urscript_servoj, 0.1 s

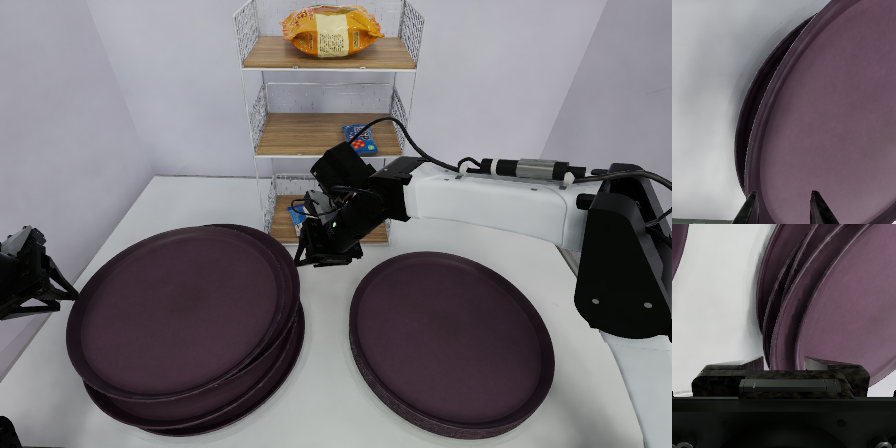R joints 50 128 111 -40 -15 33, 330 56 133, 14 56 -82, -40 78 47, 37. L joints 22 69 51 -61 21 -8, 227 427 149, 29 -25 -92, 41 -84 36, 30. Camera -84 5 589, 75 0 -66, 1 -100 1
servoj([0.8643, 2.2407, 1.9373, -0.7021, -0.2556, 0.5675]) # right
rq_move(155) # right
servoj([0.3914, 1.2000, 0.8882, -1.0703, 0.3713, -0.1315]) # left
rq_move(175) # left

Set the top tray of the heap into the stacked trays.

servoj([0.8910, 2.3399, 2.0708, -0.6456, -0.2637, 0.7051]) # right
rq_move(152) # right
servoj([0.4872, 1.2073, 0.8358, -1.0986, 0.5174, 0.0592]) # left
